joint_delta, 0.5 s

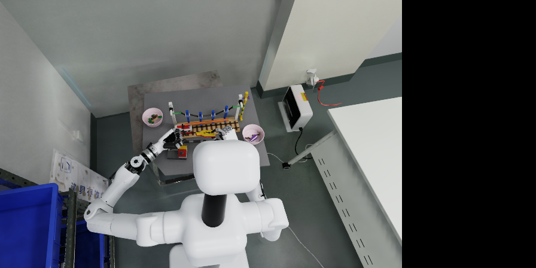R joints -2 -8 11 -116 52 -18 -15, 407 -53 195, 37 93 6, 45 -23 86, 11, tips -38 133 187, -45 164 207, -50 121 152, -70 125 143, -91 131 136. L joints -30 51 -34 -114 60 4 -10, 393 71 209, -14 -93 34, 97 -19 -13, 18, tips 22 101 201, 22 156 213, 33 118 159, 55 122 155, 77 127 151. Camera -101 28 1124, 48 -3 -88, -11 -99 -2

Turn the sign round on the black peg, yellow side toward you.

R499476474504795495284489t500500500i500500500 L479556540381906716696507t500500500i500500500
